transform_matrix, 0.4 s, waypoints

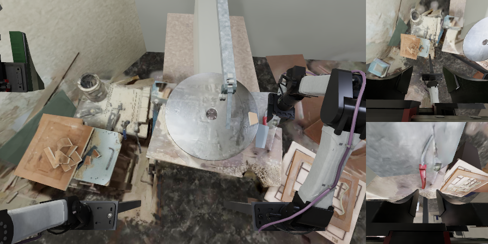R 363 -381 261, 2 -2 -100, -17 -99 2, 50. L 275 352 733, 49 0 -87, -2 -100 -1, 87. Camera 61 16 1135, 31 -1 -95, 1 -100 1
right matrix: 0.986 -0.166 0.015 0.363 -0.166 -0.986 -0.024 -0.381 0.019 0.021 -1.000 0.261; gripper: 0.050
left matrix: 0.873 -0.016 0.488 0.275 -0.016 -1.000 -0.003 0.352 0.488 -0.005 -0.873 0.733; gripper: 0.087

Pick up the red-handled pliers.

right matrix: 0.988 -0.156 -0.016 0.364 -0.156 -0.988 -0.008 -0.360 -0.014 0.010 -1.000 0.258
